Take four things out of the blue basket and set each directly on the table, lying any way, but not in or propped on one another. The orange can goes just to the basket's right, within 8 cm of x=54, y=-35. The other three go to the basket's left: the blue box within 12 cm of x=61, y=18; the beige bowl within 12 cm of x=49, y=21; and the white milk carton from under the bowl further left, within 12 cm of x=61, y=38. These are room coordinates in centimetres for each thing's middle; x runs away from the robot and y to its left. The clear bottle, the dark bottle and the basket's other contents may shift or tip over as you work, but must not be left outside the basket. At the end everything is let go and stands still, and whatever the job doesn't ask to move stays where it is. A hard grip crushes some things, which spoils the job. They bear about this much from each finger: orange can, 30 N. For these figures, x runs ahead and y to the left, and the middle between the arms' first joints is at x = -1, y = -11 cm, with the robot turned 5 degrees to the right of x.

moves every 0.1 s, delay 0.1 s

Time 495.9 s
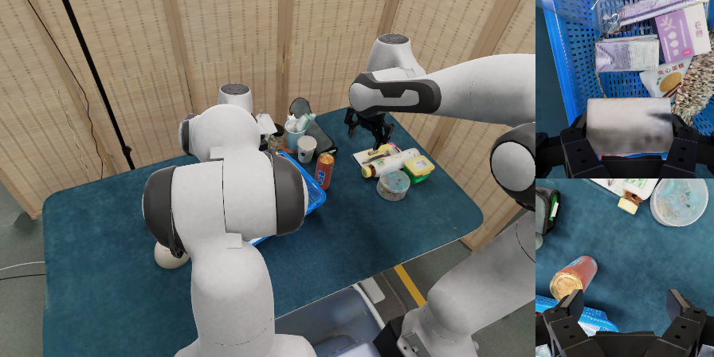C551 R573695442500600500576500435075e608591335 L475715422496600499550501413058e488599318

L460487487504500492490
L465496490503500494490
L471500493503501495490
L469499493504501495490
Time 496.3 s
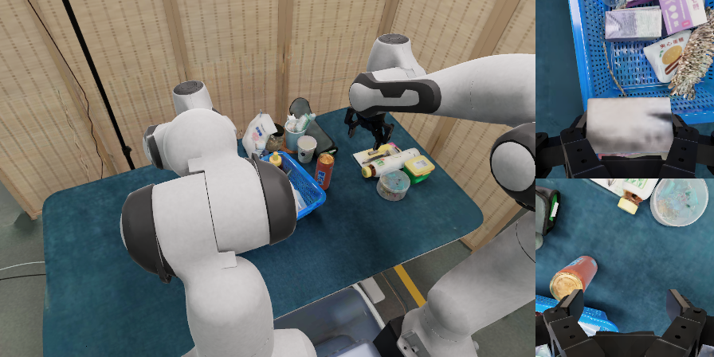C551 R573695442500600500576500435075e608591335 L460709417507600504550500414058e484596310

L465497491503500495490
L466497491503500495490
L468497491503500495490
L468498492503500495490
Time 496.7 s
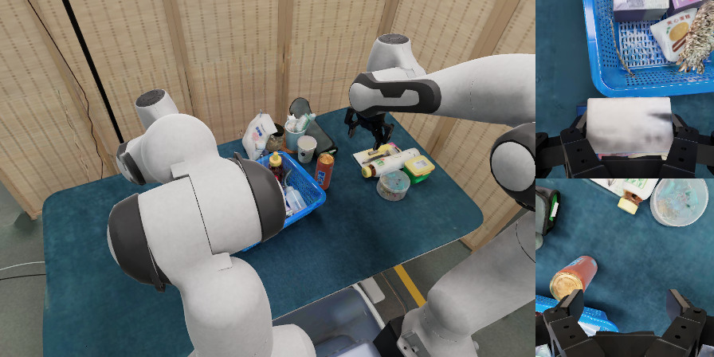C551 R573695442500600500576500435075e608591335 L446709413514599509550500414058e480596309

L466498491503500495490
L466498493503501495490
L467498492503501495490
L467498492502500495490
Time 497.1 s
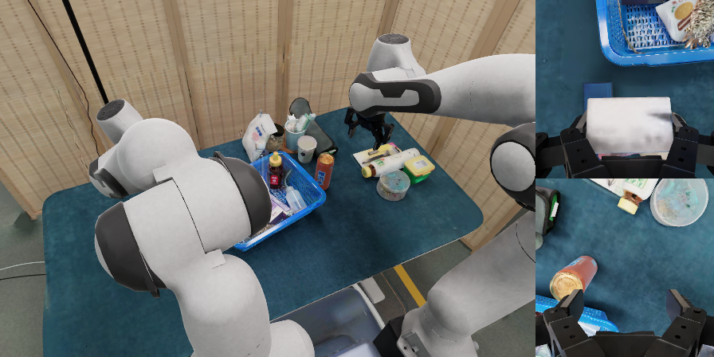C551 R573695442500600500576500435075e608591335 L432709408522597513550500414058e476597309

L466498492502500495490
L466498493503500495490
L466498492503500495490
L467500491503501495490
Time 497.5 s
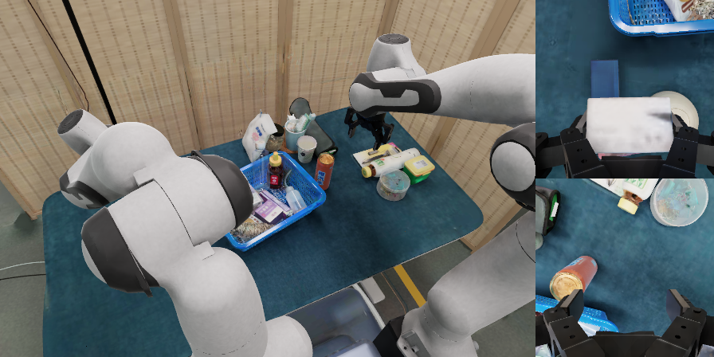C551 R573695442500600500576500435075e608591335 L418709403529594517551500414058e471599311

L466500492502501495490
L466501493502500495490
L466504493503500495490
L467507492503501494490
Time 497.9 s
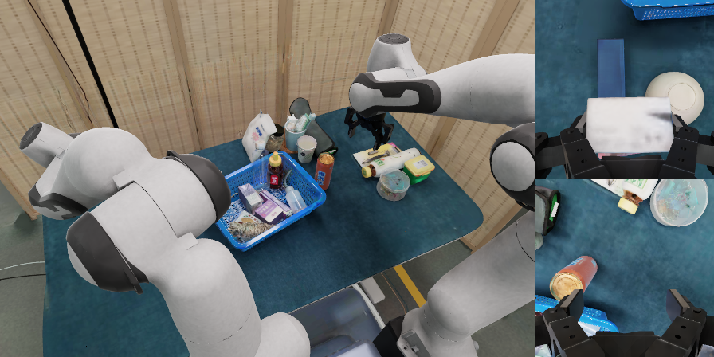C551 R573695442500600500576500435075e608591335 L404710399535591521551500414058e463603314

L468510491503501494490
L470514493503500494490
L473518495503500495490
L475521494502501496490
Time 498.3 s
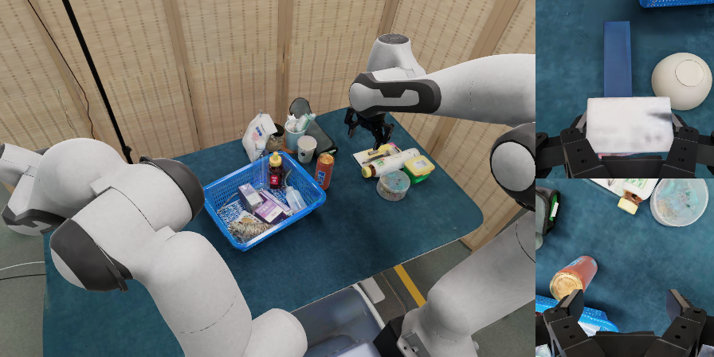C551 R573695442500600500576500435075e608591335 L392716395543587525551500414058e453610317

L480525497
L485527498
L490525499
L493521500
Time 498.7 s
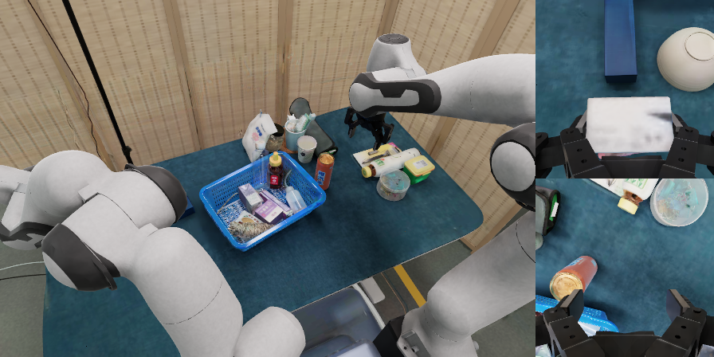C551 R573695442500600500576500435075e608591335 L385728393546585526550499414058e446618320

L496516500
L497514501
L498509502
L497506501
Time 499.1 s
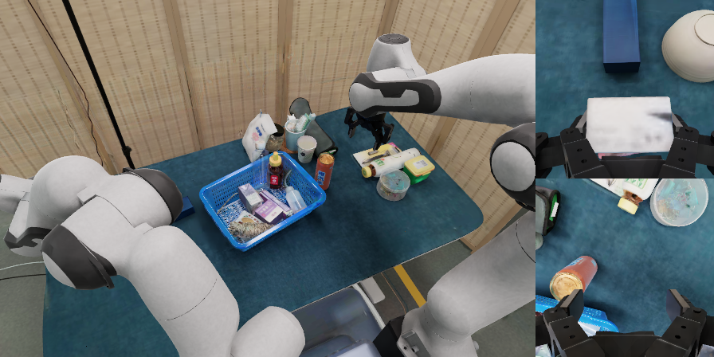C551 R573695442500600500576500435075e608591335 L384736392546585526550499414058e443621322

L498505501
L498508500
L498508501
L497503501
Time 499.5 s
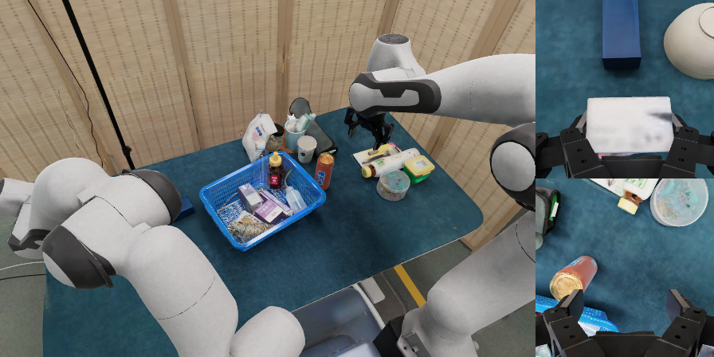C551 R573695442500600500576500435075e608591335 L384739392546585526550499414058e442623323

L497502501
L498504500
L499507500
L498506501
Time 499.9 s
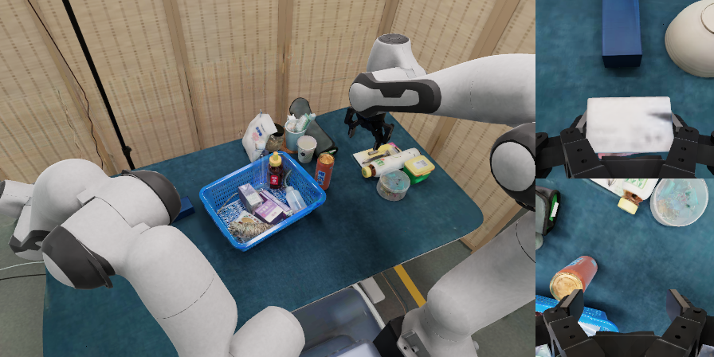C551 R573695442500600500576500435075e608591335 L383740392546585526550500414058e442623323

L498506501
L499506501
L499506501
L499506501
L499506501
L499506501
L499506501
L499506501500500500526
L499506501500500500526
L499505501499500500526
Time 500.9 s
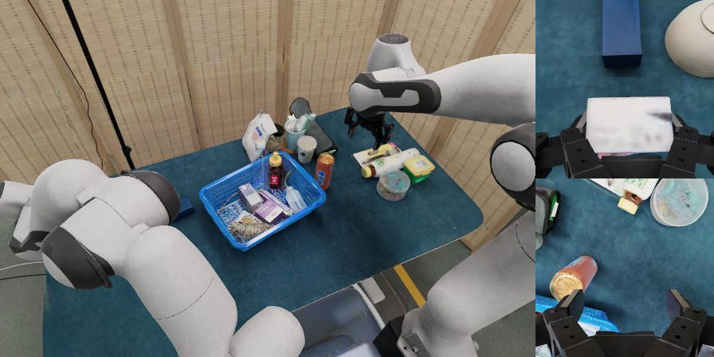C551 R573695442500600500576500435075e608591335 L383740392546585527551500414062e442623323

L498501502499500501518
L492489498499500501510
L489482493
L484468489
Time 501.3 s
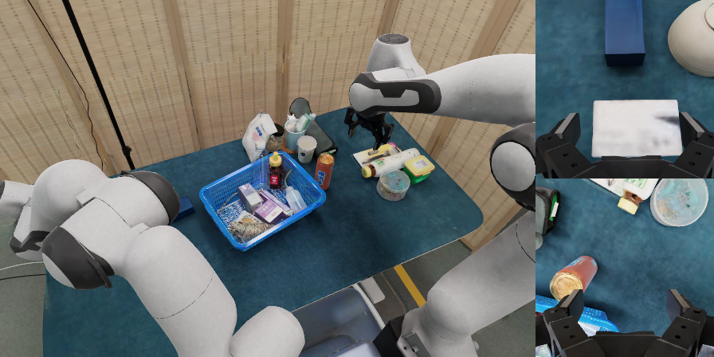C551 R573695442500600500576500435075e608591335 L382739393546585527551500414085e442623322

L483461489
L488464492
L493472495
L496481497
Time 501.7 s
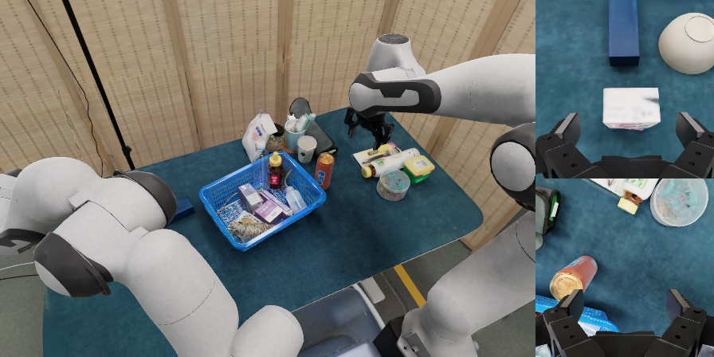C551 R573695442500600500576500435075e608591335 L377724389546585527551500414085e442620319

L496482497
L496485497
L497489497
L498496498
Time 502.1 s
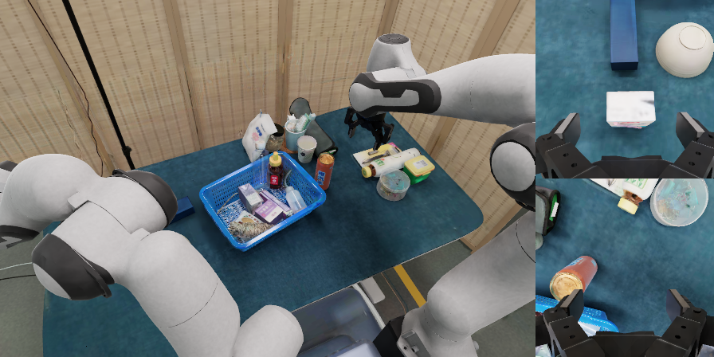C551 R573695442500600500576500435075e608591335 L375717389546585527551500414085e443618317

L499499498
L499500498
L499500498
L499500498
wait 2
